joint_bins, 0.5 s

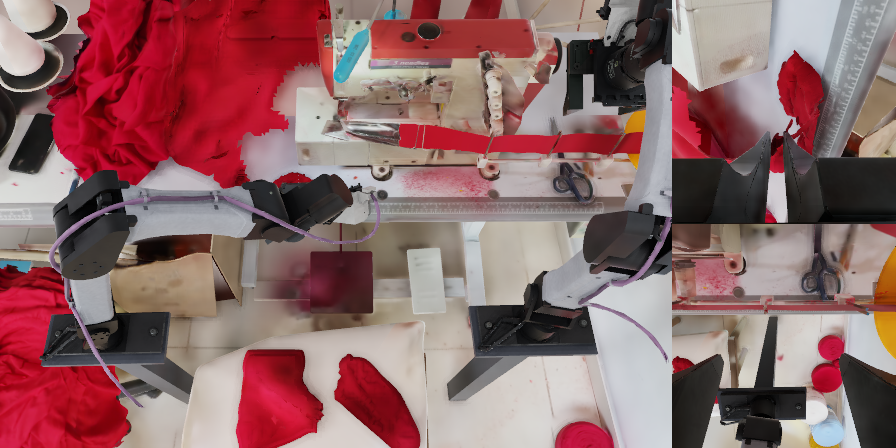R joints -12 86 110 -86 -4 -10, 280 -452 299, 47 -2 -88, -1 -100 2, 87. L joints -72 109 77 -25 -38 30, 247 35 101, 71 -21 -67, -69 -9 -71, 9. Camera -265 -28 1018, 43 0 -90, -2 -100 -1

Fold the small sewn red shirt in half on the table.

128 128 128 128 128 128 255 161 167 203 58 192 132 0
